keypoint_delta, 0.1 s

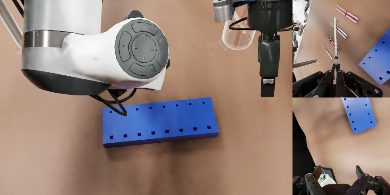R 206 493 322, 8 83 -55, 29 51 81, 88. L -131 546 409, -33 80 51, 51 60 -61, 6. Camera 706, -4 85 52, 100 5 0

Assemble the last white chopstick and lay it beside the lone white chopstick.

R507493492499511511498500507 L473495522498503491502512483
